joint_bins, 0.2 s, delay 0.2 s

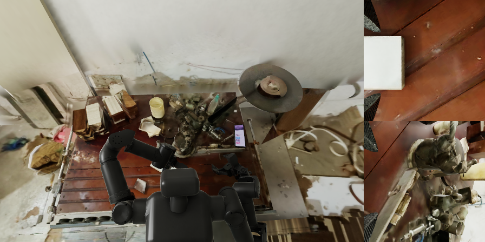R joints 32 -19 -28 -158 -3 64 53, 329 -250 111, 64 46 -61, 58 -82 -1, 95. L joints 74 158 58 -128 47 57 -29, 307 56 5, 0 0 -100, -84 55 0, 95. Camera -121 -8 1339, 52 -2 -85, -4 -100 0

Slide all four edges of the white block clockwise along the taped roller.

128 128 128 128 128 128 128 255 128 128 129 128 128 128 128 204
